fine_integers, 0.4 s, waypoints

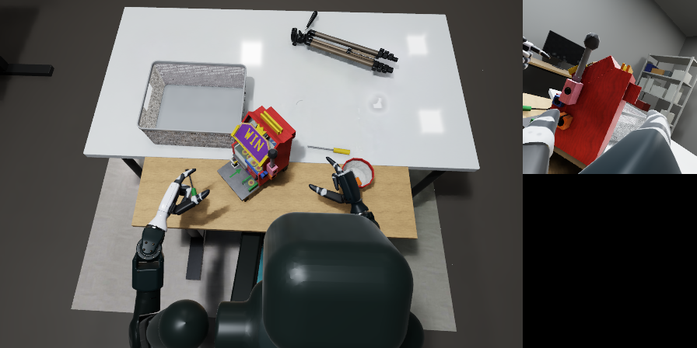R 443 -104 185, 46 86 24, 77 -51 39, 82, tips -22 22 213, -17 121 209, -28 67 143, -46 80 131, -69 90 130. L 388 252 214, 60 -79 13, 79 57 -20, 79, tips 0 37 217, -4 136 213, 16 73 152, 34 84 140, 58 94 142. Camera 22 49 1137, 39 3 -92, 3 -100 -1
44250,-10394,18466,-12296,-11394,-20113,8201,-2228,2248,21279,-1674,12147,20893,-2790,6674,14307,-4575,7989,13069,-6920,8980,13002,38761,25233,21367,5259,14110,-9159,7878,40,3741,21699,-405,13624,21264,1569,7302,15243,3415,8416,14041,5813,9427,14225

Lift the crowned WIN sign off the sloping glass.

46002,-10052,20675,-11696,-13624,-19928,7201,-2308,2635,21364,-1756,11911,20922,-2790,6674,14307,-4575,7989,13069,-6920,8980,13002,42639,22692,24532,6416,14982,-9523,6494,156,4322,21809,-280,13270,21349,1569,7302,15243,3415,8416,14041,5813,9427,14225
